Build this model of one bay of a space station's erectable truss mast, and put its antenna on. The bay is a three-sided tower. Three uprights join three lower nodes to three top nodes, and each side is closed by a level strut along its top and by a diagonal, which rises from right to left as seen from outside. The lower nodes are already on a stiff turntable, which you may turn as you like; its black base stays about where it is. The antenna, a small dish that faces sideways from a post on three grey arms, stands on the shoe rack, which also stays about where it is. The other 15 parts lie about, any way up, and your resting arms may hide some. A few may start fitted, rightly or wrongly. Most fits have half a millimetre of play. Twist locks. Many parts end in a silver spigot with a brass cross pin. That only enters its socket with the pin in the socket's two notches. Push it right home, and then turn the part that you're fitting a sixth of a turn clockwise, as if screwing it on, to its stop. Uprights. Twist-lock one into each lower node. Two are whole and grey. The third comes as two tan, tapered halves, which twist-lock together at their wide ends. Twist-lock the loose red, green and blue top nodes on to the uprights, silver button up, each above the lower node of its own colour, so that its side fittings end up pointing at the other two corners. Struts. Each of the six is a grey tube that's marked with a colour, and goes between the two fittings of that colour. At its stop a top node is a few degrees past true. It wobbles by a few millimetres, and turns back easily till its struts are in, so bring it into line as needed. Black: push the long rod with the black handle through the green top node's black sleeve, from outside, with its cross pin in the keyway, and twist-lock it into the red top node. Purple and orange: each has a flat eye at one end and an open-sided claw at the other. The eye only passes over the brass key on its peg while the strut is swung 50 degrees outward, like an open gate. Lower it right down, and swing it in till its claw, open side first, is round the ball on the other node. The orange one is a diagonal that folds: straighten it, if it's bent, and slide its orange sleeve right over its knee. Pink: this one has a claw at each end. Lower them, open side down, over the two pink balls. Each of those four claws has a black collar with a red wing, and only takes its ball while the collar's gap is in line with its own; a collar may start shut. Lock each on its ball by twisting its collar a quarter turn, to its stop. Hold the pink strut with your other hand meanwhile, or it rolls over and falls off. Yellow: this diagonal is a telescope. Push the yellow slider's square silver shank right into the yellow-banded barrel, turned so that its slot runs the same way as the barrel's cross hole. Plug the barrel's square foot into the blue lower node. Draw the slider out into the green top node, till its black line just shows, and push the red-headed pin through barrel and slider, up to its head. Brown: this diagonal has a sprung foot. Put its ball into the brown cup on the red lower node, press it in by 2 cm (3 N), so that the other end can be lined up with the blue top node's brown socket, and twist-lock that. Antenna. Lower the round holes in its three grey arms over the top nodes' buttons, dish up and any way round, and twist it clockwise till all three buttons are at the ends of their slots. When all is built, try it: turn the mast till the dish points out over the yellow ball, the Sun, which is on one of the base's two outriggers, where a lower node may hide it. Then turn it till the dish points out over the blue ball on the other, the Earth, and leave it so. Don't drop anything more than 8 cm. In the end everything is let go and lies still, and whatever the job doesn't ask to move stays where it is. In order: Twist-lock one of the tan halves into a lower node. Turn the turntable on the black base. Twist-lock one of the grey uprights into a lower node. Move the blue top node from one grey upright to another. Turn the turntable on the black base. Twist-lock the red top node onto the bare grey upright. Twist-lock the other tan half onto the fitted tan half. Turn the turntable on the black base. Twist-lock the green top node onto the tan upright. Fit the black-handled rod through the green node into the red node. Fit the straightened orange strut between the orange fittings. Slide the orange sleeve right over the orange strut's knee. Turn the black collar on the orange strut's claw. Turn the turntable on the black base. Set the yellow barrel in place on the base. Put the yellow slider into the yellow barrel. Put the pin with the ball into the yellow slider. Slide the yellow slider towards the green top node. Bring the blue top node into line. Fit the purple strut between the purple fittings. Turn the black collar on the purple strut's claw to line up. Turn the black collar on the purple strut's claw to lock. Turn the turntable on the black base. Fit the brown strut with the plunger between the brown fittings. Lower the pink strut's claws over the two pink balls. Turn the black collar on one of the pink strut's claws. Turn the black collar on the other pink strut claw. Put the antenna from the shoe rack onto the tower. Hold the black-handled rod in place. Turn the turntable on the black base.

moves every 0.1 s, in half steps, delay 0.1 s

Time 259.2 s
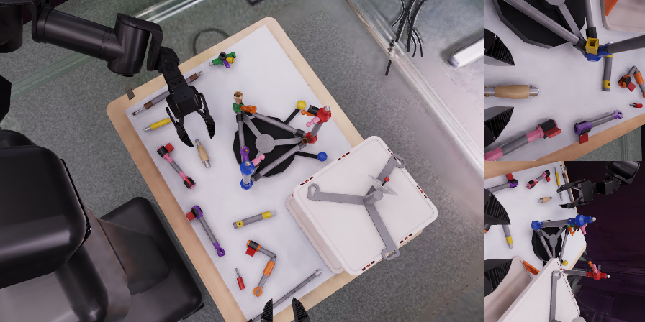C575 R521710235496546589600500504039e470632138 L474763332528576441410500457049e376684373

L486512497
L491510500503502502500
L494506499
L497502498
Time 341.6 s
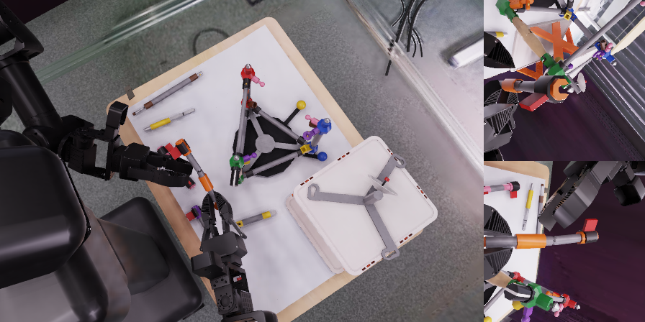C575 R485727291477525594590469530013e499675157 L473720299597511478494424436043e365686368

hold
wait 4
L516500493
L529502489499502502500
L528500491
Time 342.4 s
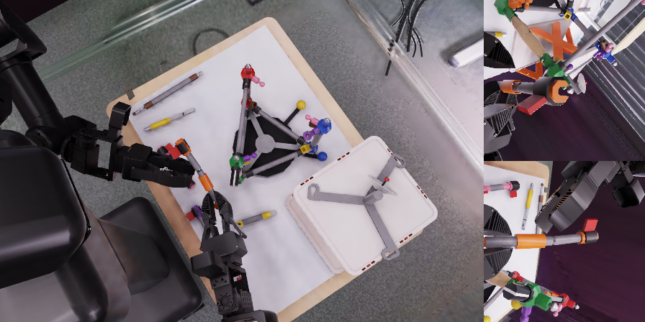C575 R485727291477524594590469530013e499675157 L476720298597512477494423436043e366687368

L523498497
L519502495
L516502495
L514502496
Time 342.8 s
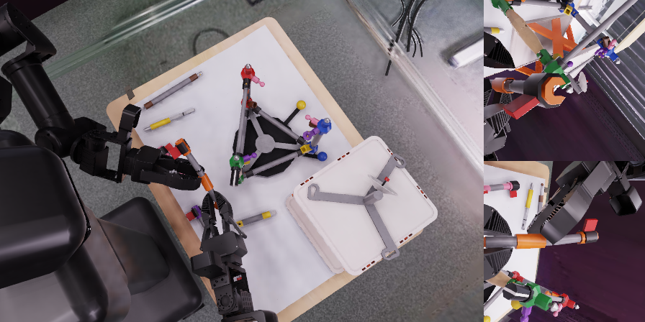C575 R485727291477524594590469530013e499675157 L480721297597512477494423436043e370690368

L513500498
L513500498
L513502498
L511502497
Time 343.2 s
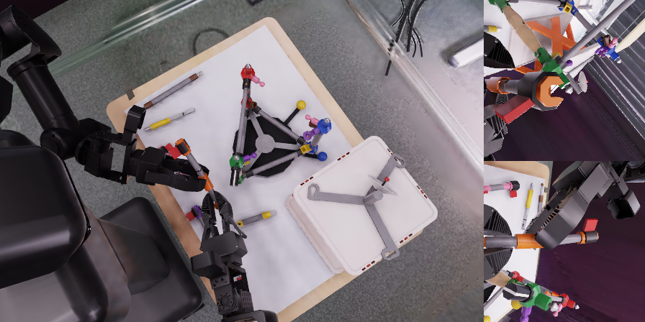C575 R485727291477524594590469530013e499675157 L483721296597512477494423436043e372691368

L505500498499500502460
L503500499499500502460
L500498500500500500467
L500498500500500500482
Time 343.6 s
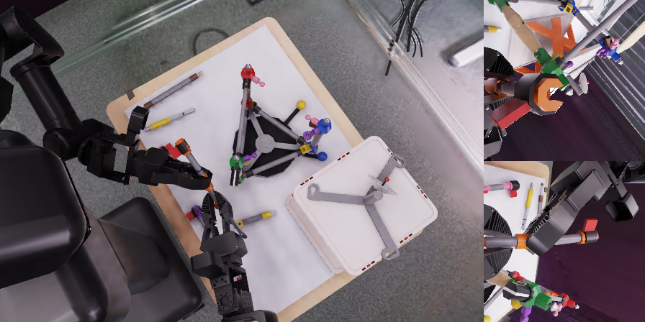C575 R485727291477524594590469530013e499675157 L484721296596513477495423436019e373692368

L500498500500500500482
L501498498500500500482
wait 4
L498496503
L496492507
L495492509
L495492509
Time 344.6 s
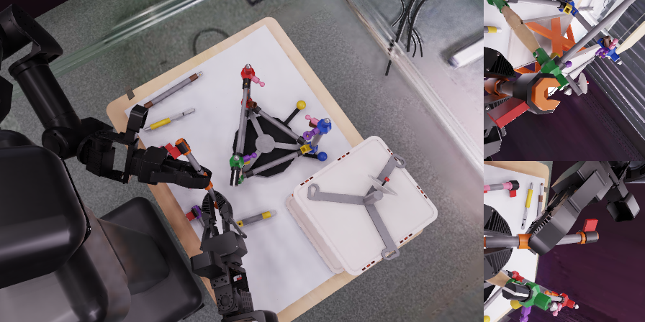C575 R485727291477524594590469530013e499675157 L483721297596513477495423436019e372691368

L494492510
L494490510
L494492510
L494492510
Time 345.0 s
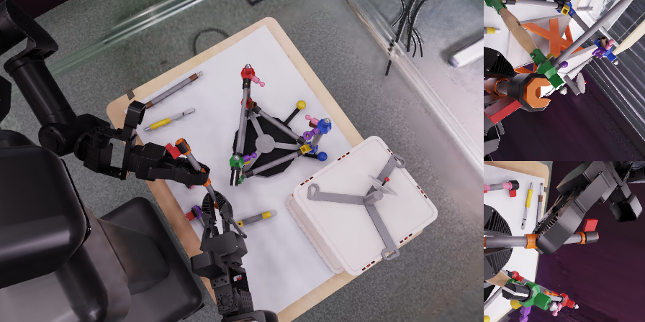C575 R485727291477524594590468530013e499675157 L482719298596513477495423436019e370688369

L494492510
L494492510
L494492510
L494492510
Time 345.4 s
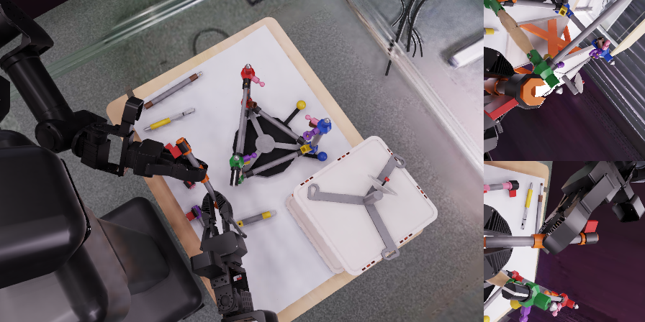C575 R485727291477524594590469530013e499675157 L481718300596513477495423436019e369686370

L494492510
L494492510
L494492510
L496496507
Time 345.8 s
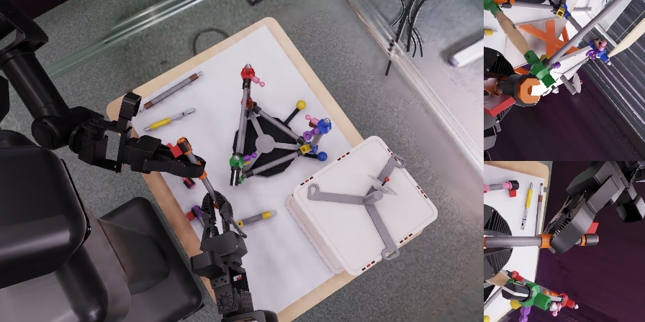C575 R485727291477524594590469530013e499675157 L480716302596513477495423436019e367684370

L498498503
hold
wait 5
R501500498500500500514
hold
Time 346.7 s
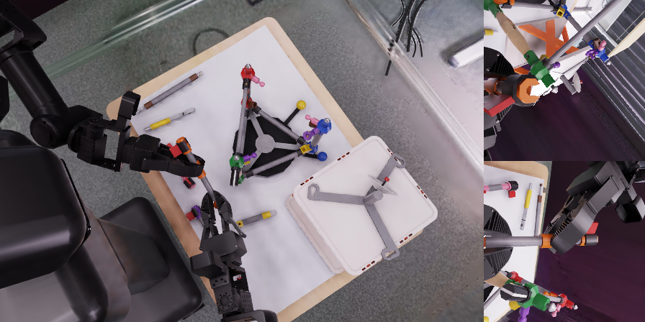C575 R484727291477524594590469530013e499675157 L480716302596513477495423436019e366683371

R500500500500500500514
R497496501500498500507
R501492482
R507488467
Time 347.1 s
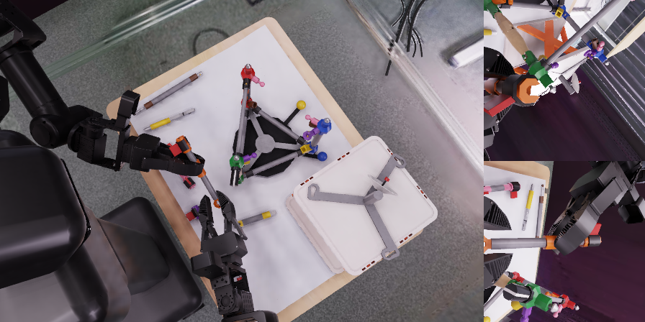C575 R485727290477525594590468531026e499674157 L480716302597512477495423436019e366683371

R505488466
R499492481
R499494486
R498492483
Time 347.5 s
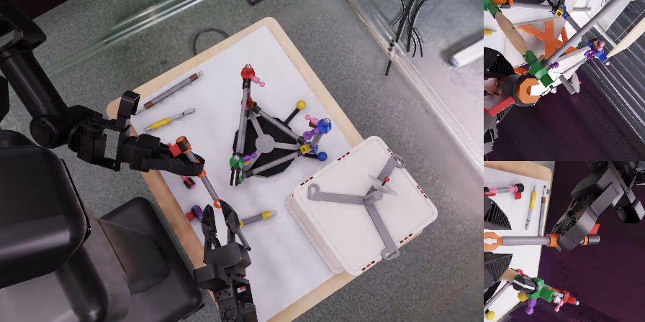C575 R486725285477525594590468530027e497669154 L480716302596513477495423436019e366683371

R501494482
R499496486
R498496487
R500496488
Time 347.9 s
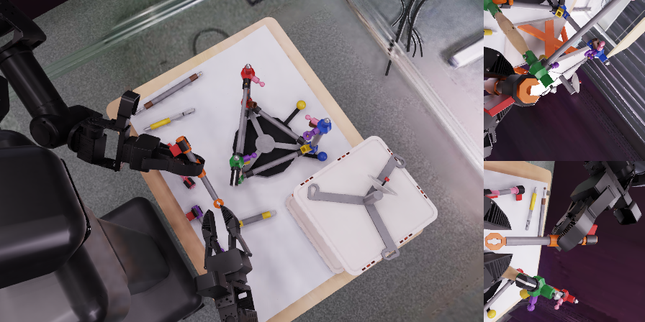C575 R487724282477525594590468530027e497667152 L480716302596513477495423436019e366683371

R500496488
R501496487
R499498490
R497500496
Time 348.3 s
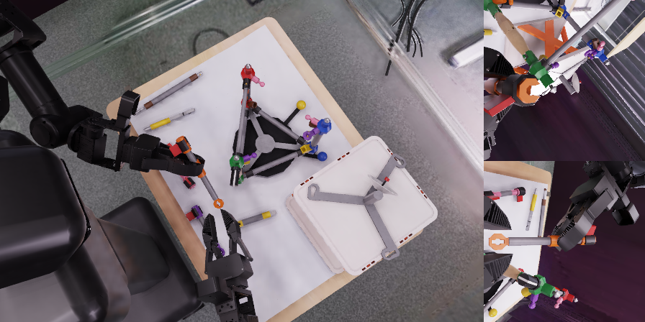C575 R488724279477525594590468531027e496665151 L480716302596513477495423436019e366683371

hold
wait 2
L472494505498494495490
L443488512497488489490
L442502509497490494490
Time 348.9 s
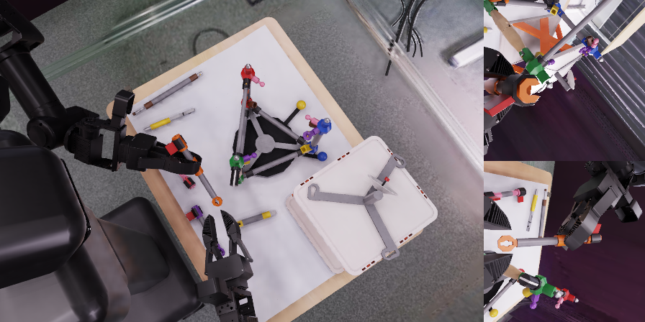C575 R487724279477525594590468531027e496665151 L477713303598508480493423436019e365683370

L465526526497492496490
L480540548497490494490
L483546555498490495490
L495548550498492495490
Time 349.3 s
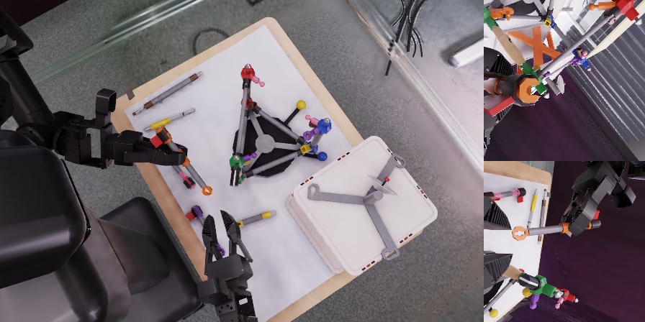C575 R487724279477525594590468531027e496665151 L470718310599502486493423437019e361684368

L507550550498492495490
L510548547500492496490
L521546544499492493490
L528544541499492493490
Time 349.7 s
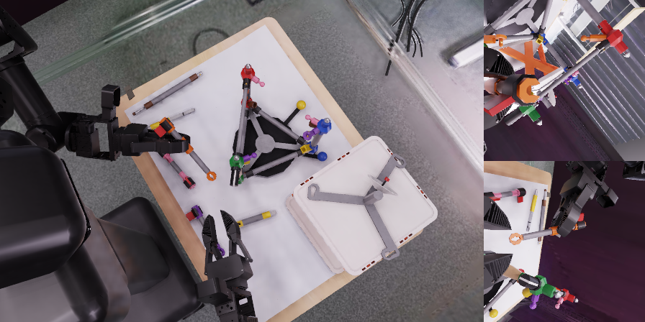C575 R487724279477525594590468531027e496665151 L471727320600498492493422438019e363688367

L529540534499492493490e517538482
L519526524500494496490e506524485
L521520512499494497490
L527518506
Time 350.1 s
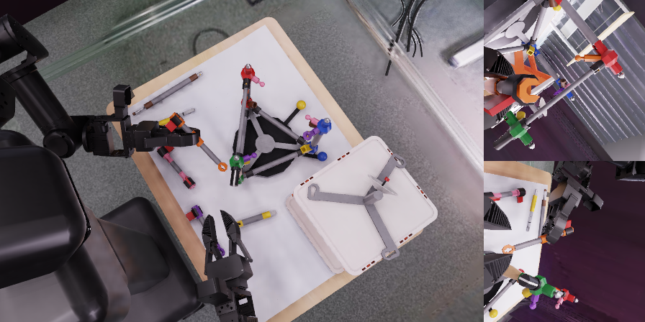C575 R487724279476524594590468531027e496665151 L476734326600494496493422437019e367694364

L528514504497496496490
L522510505
L519508504500496496490
L513506505
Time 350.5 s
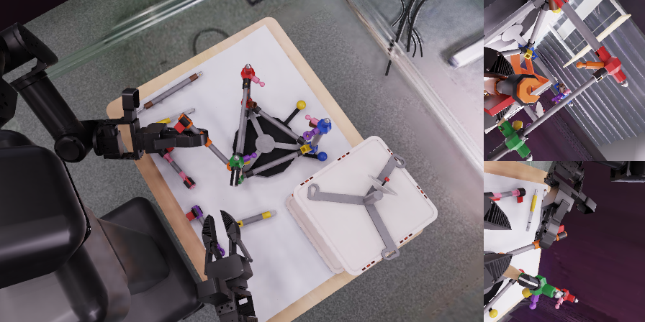C575 R487724279476524594590468531027e496665151 L481737327600492499493422438019e370698362

L511506504
L511508504
L512506502499498497490
L512504502
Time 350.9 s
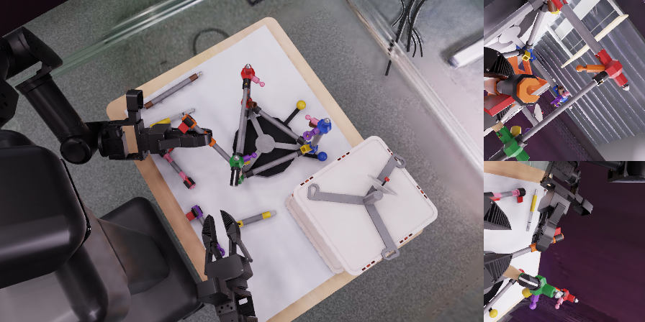C575 R487724279476524594590468531027e496665151 L483739328600490500492422438019e372700361

L508504502
L503502502
hold
hold
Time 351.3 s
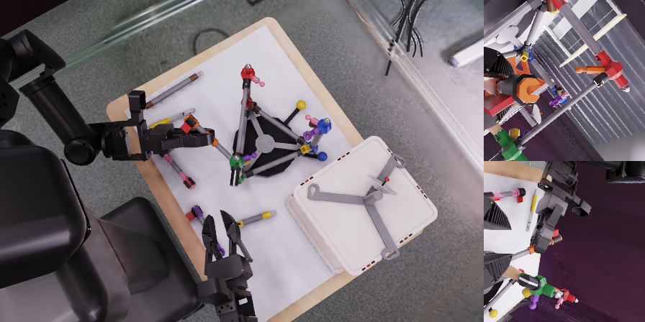C575 R487724279476524594590468531027e496665151 L484739328599490500492422438019e373701360

hold
L502504501
L502506501500498500490
L501506503
L501506503
L500506504
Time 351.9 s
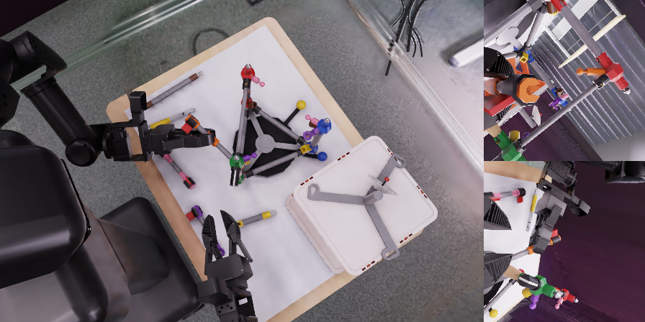C575 R487724279476524594590468531027e496665151 L485740328599489501492422438019e373702360

L500504504
L500506504
L500506504
L500506504
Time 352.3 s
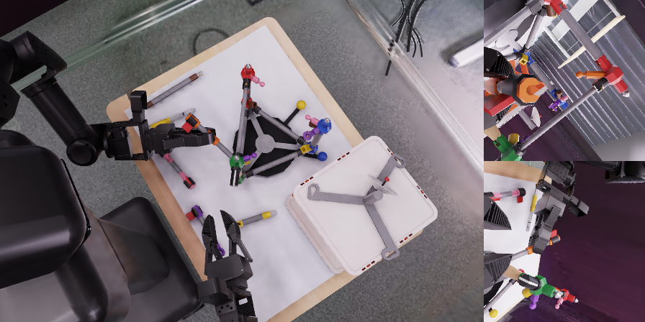C575 R487724279476524594590468531027e496665151 L485741329599489501492422438019e373702360

L502508505
L501510507
L501512510
L500510509
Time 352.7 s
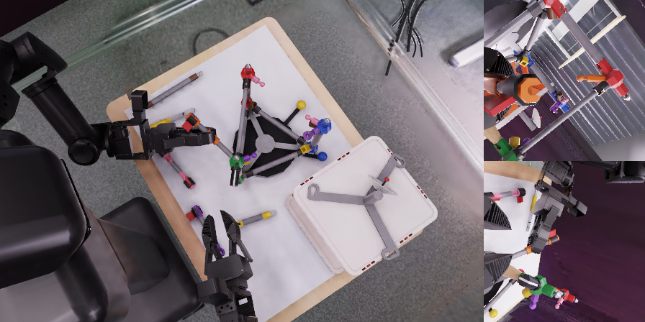C575 R487724279476524594590468531027e496665151 L485743330599489501492422438019e374703359

L501508507
L501510507
L501508507
L500504504
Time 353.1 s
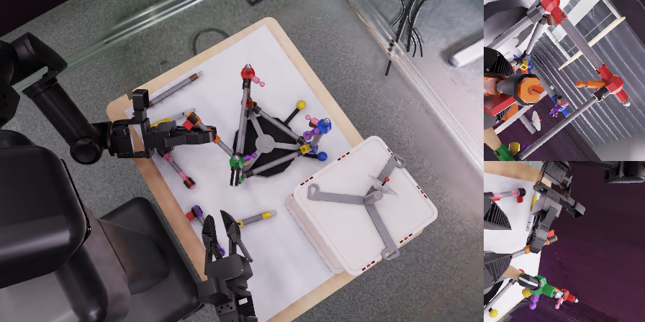C575 R487724279476524594590468531027e496665151 L485744332599489501492422438019e374703359

hold
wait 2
L510498508501510510490
L519492511501520519490
L522488514502524522490
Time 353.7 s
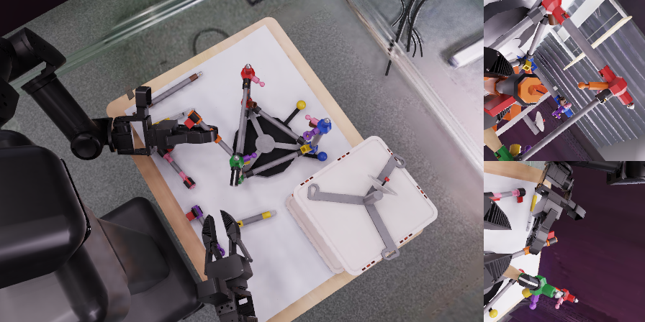C575 R487724279476524594590468531027e496665151 L486744332600494496492422438019e373699362

L524488514503526520490
L524488514503526520490
L525488512504524521490
L526490510504524521490
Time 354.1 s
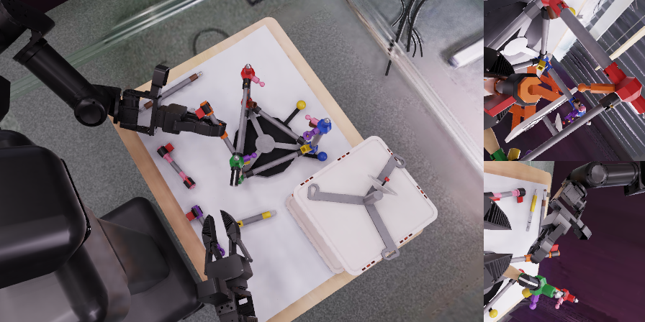C575 R487724279476524594590468531027e496665151 L491743334597509477493421439019e372686371

L528490511503526520490
L526490510504524518490
L523492508504520514490
L518494508503514511490
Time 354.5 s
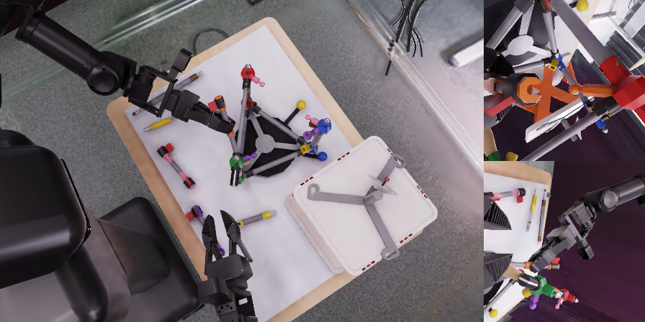C575 R487724279476524594590468531027e496665151 L496742335589523460493421439019e373678375

L510496506503508506490
L509498505502506505490
L511498504501508507490
L514498503502510508490
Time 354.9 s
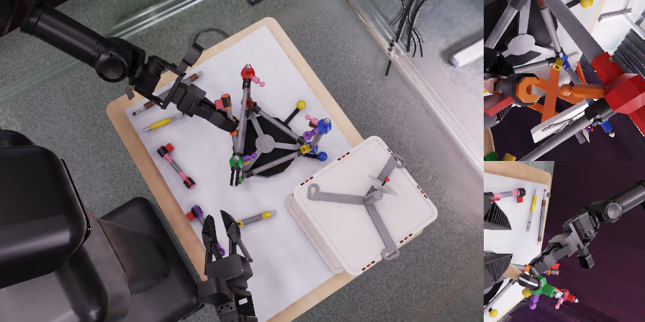C575 R487724279476524594590468531027e496665151 L498741335584528454493421439019e376676376

L514498503502512508490
L514498503503510506490
L507498504503504504490
L503500504
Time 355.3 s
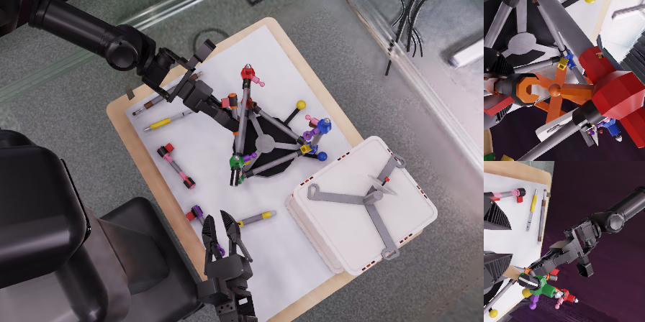C575 R487724279476524594590468531027e496665151 L500741335579533449493422438019e379675377

L503500504
L503500504
L503500504
L501500503
L501500503
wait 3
L505500503501504503490
L509500500502510508490
L511502501502512508490
